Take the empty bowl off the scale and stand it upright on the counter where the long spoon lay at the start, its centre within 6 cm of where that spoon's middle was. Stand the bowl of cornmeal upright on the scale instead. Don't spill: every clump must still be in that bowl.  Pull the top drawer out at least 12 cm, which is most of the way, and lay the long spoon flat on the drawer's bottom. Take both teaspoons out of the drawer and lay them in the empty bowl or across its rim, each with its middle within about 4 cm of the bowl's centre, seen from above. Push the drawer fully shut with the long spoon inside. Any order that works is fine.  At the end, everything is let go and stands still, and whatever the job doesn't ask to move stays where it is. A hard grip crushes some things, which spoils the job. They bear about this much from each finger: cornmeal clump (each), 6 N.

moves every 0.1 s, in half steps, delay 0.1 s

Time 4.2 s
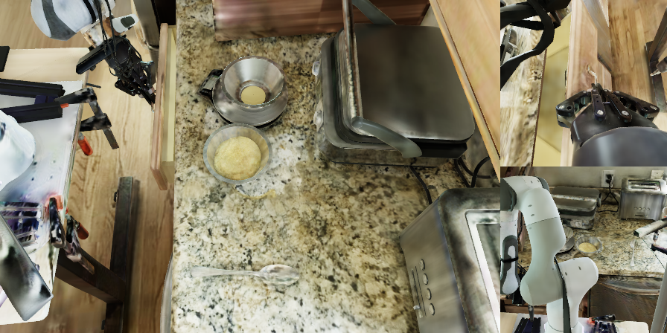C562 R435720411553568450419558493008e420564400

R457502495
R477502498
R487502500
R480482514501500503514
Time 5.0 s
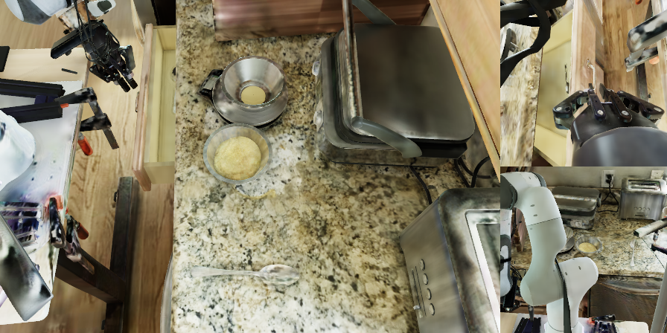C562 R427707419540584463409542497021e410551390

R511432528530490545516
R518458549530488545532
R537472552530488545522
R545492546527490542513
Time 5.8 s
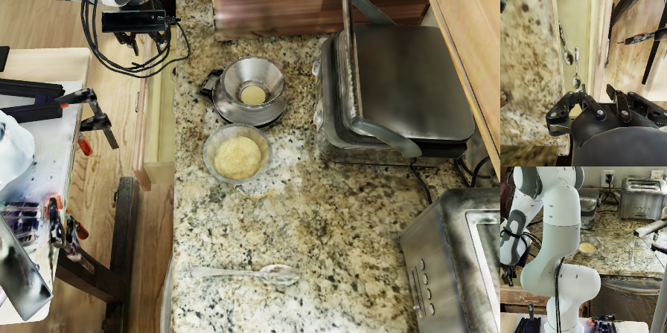C562 R437699433500600495400500492053e413544369

R496496501
R501498496
hold
hold
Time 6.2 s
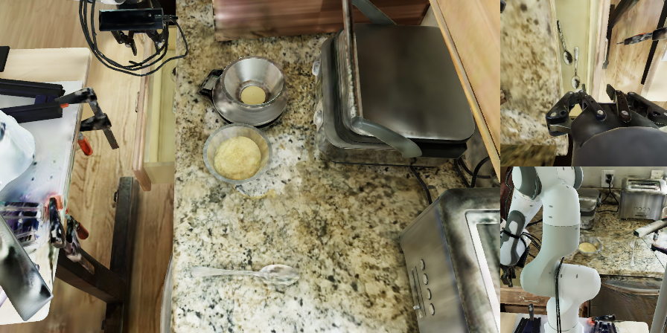C562 R437698433501600495400500492053e412543370

hold
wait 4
R497524480492500499500
R494548459481502499500
R497562456479502499500
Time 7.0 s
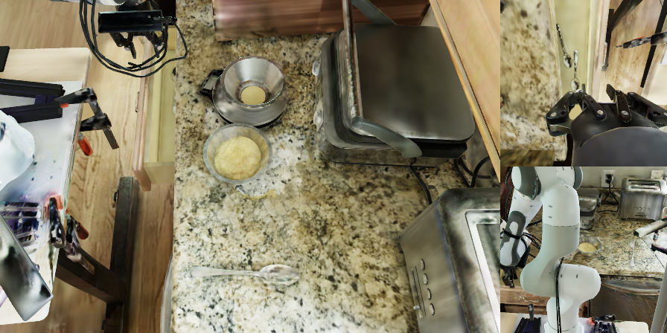C562 R436702428501599488400500492053e414545371

R508556467482500498500
R511536483489500496500
R503520499
R501506504500500500484
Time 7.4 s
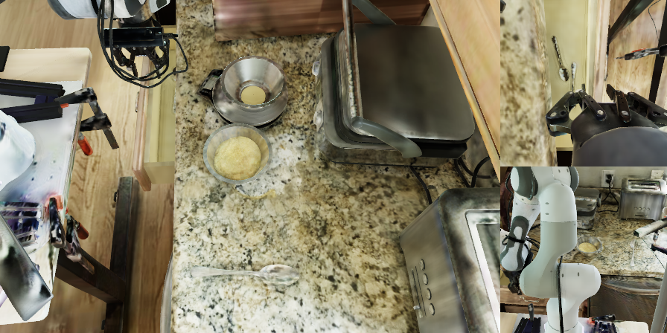C562 R436710424502598479400500493052e420550375

R501504498500500500484
R490504498500500500460
R477504498500500500460
R456502499500500500462
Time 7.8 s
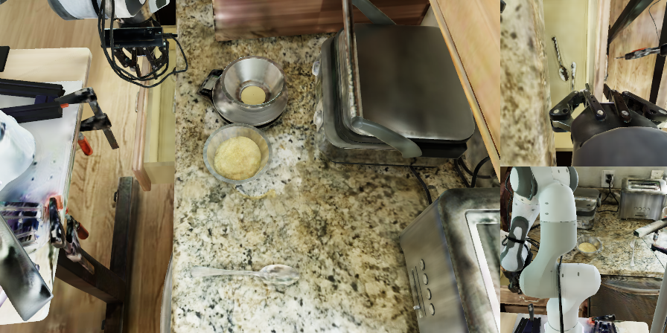C562 R436710424502598479400501493032e419550376

R434504495501500503467
R426504494501500503467
R429504496502500501467
R450504497
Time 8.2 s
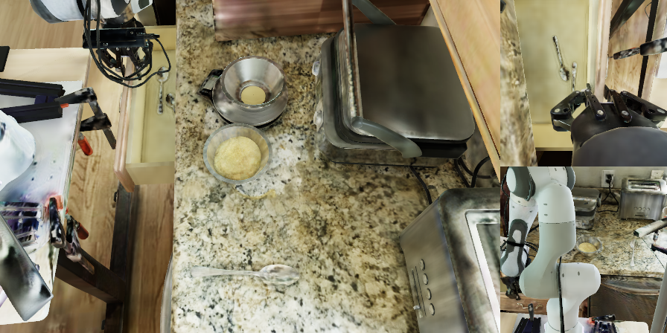C562 R423710423502598479400500493032e416548377

R465504498
R487504500
R496502501
R496496501499500502517
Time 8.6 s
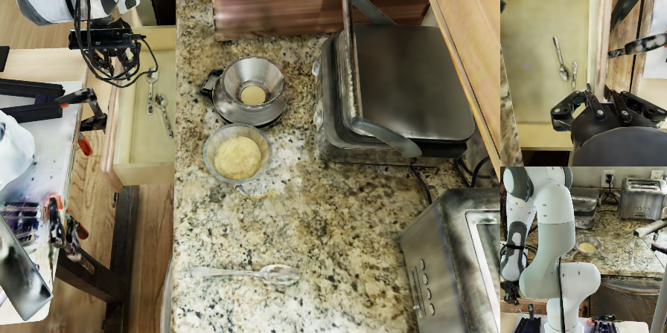C562 R419710423502598479400500493032e414547378

R497488501499500502517
R498466499500500500517
R503448499501500498510
R507450498507506498500
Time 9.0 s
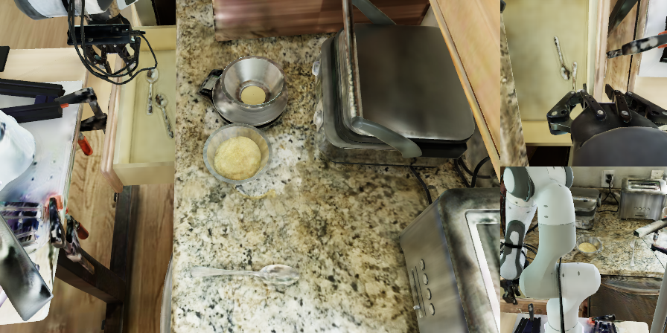C562 R420704423502598480400501493049e410544376

R515458501515512501500
R508482501512506502500
R501496498
R494502506
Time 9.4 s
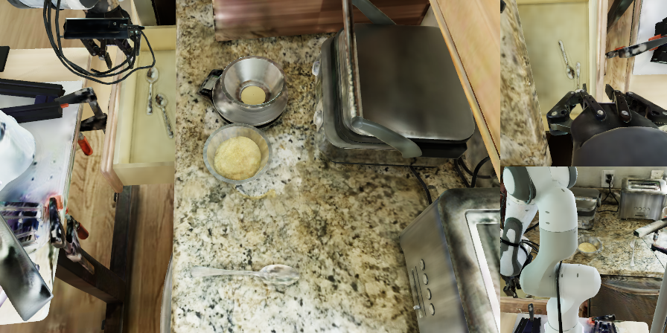C562 R421699422501599486400501497049e402538372

R501500504
hold
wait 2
R519504507499506504493
R535506515497512508493
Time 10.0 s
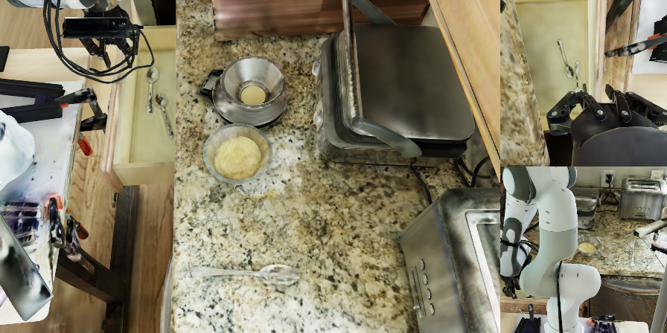C562 R423699424500599485400500500044e407542372

R552530525496524518488
R556552529494532523493
R537560522493526519488
R518552515494516511493
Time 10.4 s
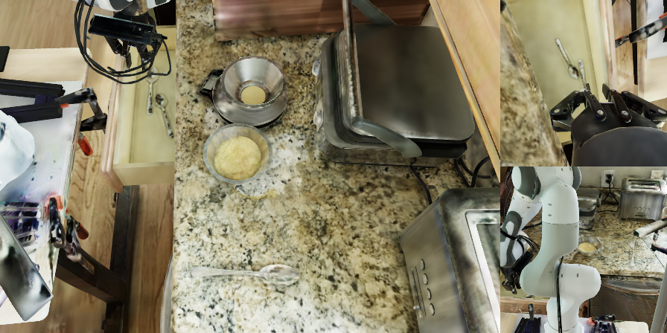C562 R432709428483597483403486520030e419549373

R497522508497506503495
R501506503
R505500498
hold
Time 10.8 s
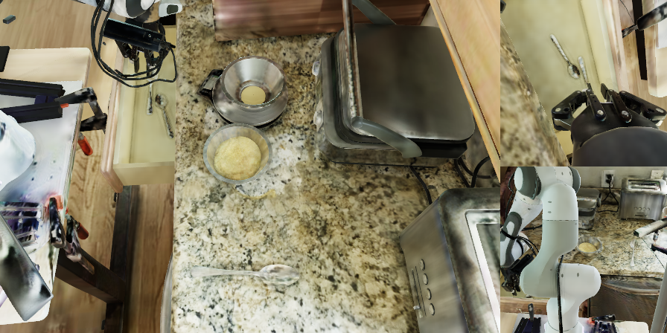C562 R432711428482597483403486521028e425554374

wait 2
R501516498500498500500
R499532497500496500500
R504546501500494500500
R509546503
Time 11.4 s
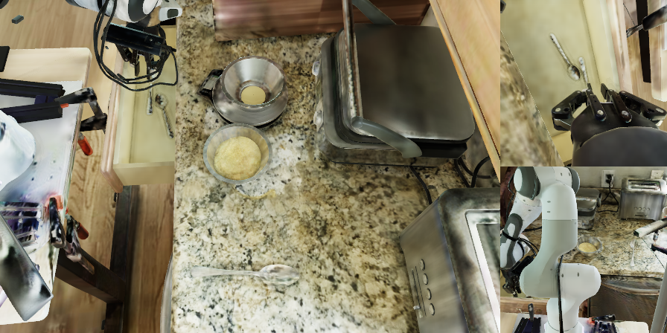C562 R432716428482597482403485519028e427557376

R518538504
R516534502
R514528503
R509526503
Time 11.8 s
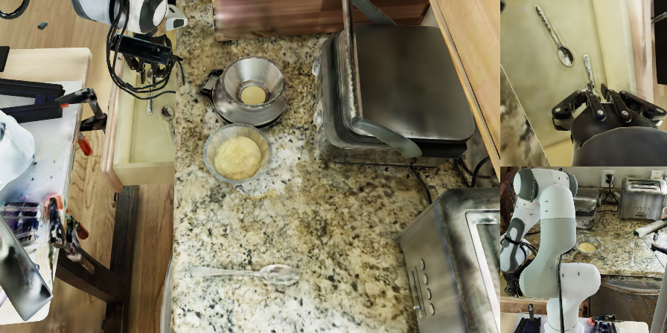C562 R435723428482597481403485518028e431562378

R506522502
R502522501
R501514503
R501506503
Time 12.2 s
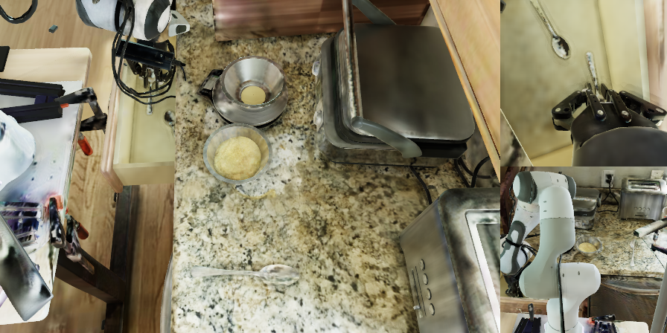C562 R435727428482597481403485518028e433565380

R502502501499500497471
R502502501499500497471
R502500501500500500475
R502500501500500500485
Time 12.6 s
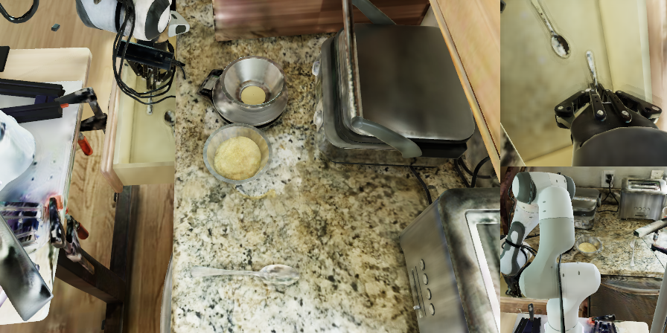C562 R435727429483597481403486518005e433565380

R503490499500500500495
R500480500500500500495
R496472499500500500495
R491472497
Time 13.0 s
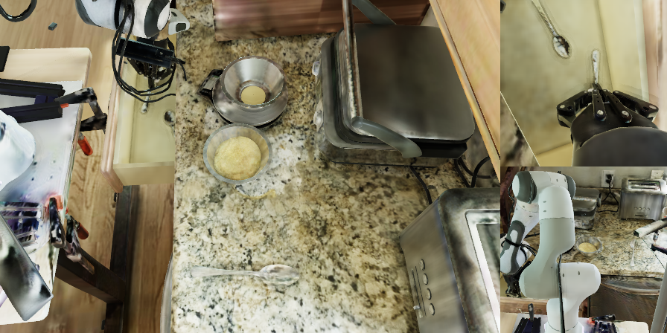C562 R435724428483597481403486518005e431563380

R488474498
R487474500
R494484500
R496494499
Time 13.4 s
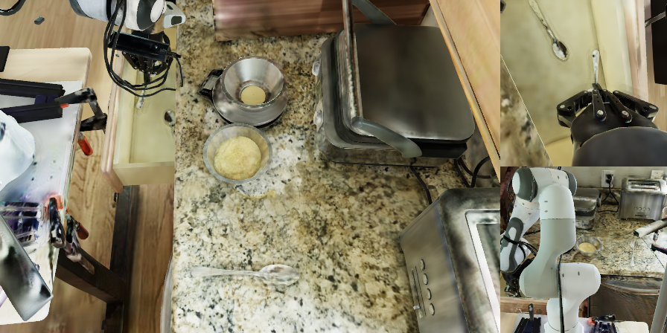C562 R433719428483597481403486518005e429560378

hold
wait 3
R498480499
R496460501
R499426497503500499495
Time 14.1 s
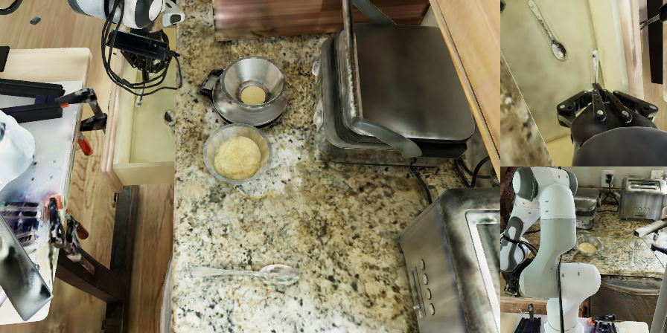C562 R433716428483597481403486518005e425556376

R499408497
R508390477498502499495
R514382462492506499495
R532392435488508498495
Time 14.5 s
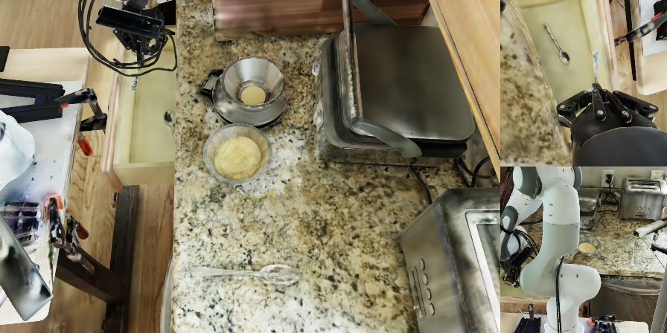C562 R435695425483597481403488521005e410543370

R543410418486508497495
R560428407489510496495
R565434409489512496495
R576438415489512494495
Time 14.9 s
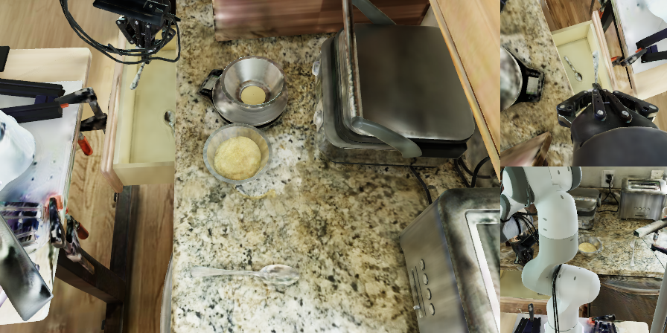C562 R447678406485595473405493529005e392534368

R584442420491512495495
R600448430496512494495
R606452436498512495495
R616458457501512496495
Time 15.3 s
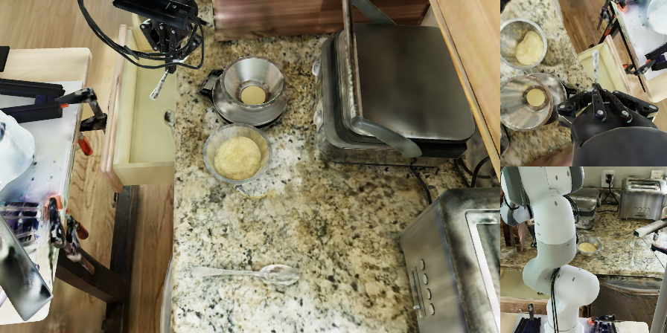C562 R469665390486595471408499539005e393534364

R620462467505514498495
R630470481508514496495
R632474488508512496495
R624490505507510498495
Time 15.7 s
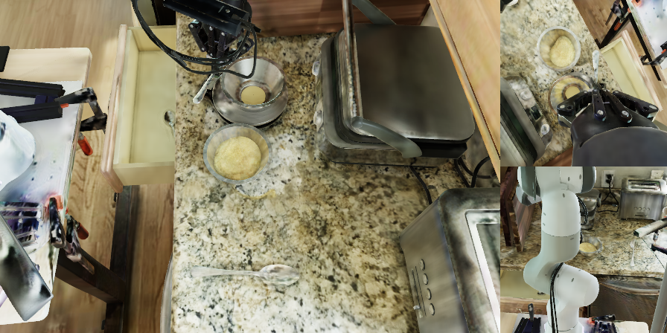C562 R493660386486597478412498547005e405539359

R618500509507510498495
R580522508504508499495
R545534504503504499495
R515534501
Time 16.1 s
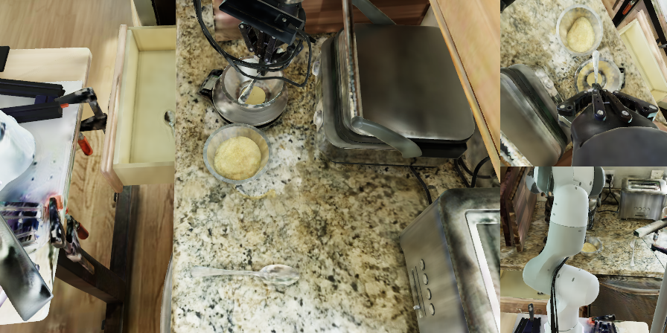C562 R510664388485598484415495552005e419547354

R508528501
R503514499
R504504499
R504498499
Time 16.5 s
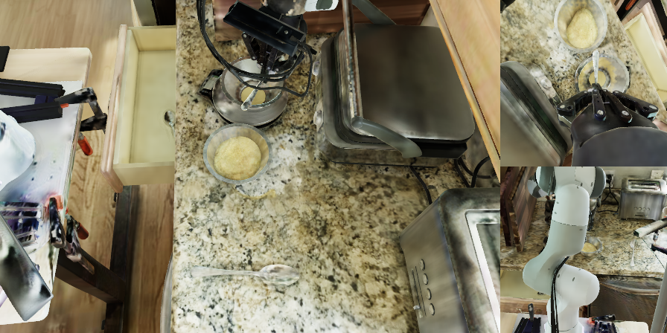C562 R511667388486598484415496552005e422549354

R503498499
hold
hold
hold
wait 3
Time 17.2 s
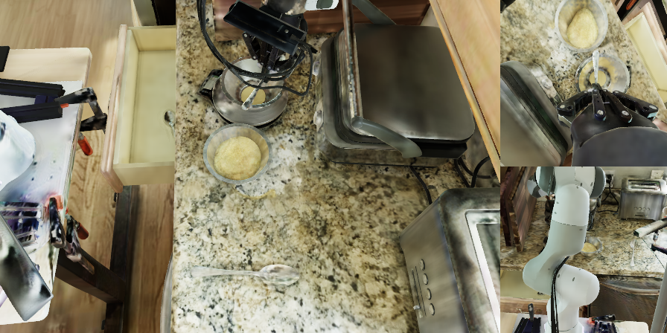C562 R511667388486598484415496552005e422549354

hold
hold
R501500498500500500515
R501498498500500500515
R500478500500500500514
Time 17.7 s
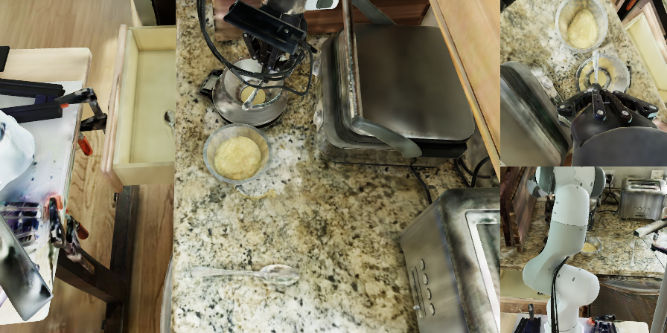C562 R511667388486598483415497552017e420548355

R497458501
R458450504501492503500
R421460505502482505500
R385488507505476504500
